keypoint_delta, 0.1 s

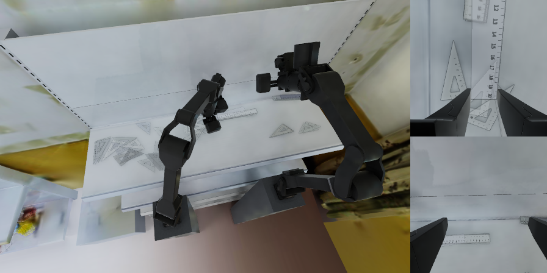R 256 475 511, -15 63 76, 98 0 18, 86. L 4 680 473, -8 98 20, 32 21 -92, 25. Camera 754, 0 87 48, 100 0 0

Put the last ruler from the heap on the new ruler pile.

R500500500500500500500500500 L554513524494496524505492515
